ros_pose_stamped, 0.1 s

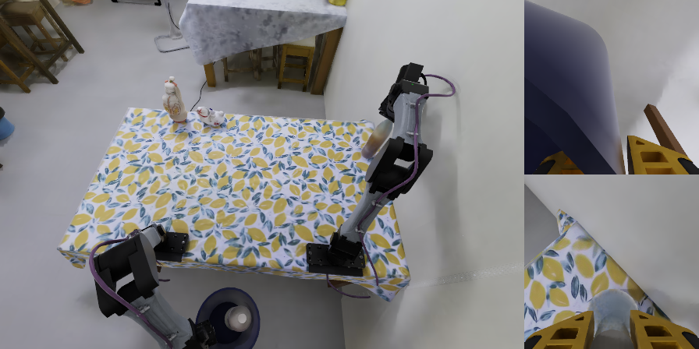R 468 -502 232, 45 -40 -79, -67 -74 -1, 19. L -270 121 -54, -3 9 -100, -45 89 10, 11. Camera -191 -48 842, 51 2 -86, 7 -100 2
right_pose: {position: {x: 0.4684, y: -0.5015, z: 0.2318}, orientation: {x: 0.884, y: -0.340, z: 0.300, w: 0.112}}
right_gripper: {position: 0.0193}
left_pose: {position: {x: -0.2703, y: 0.1206, z: -0.0542}, orientation: {x: 0.233, y: -0.971, z: -0.048, w: 0.006}}
left_gripper: {position: 0.0109}

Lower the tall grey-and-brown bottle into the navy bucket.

right_pose: {position: {x: 0.4708, y: -0.5030, z: 0.2656}, orientation: {x: 0.871, y: -0.340, z: 0.335, w: 0.117}}
right_gripper: {position: 0.0000}
left_gripper: {position: 0.0000}
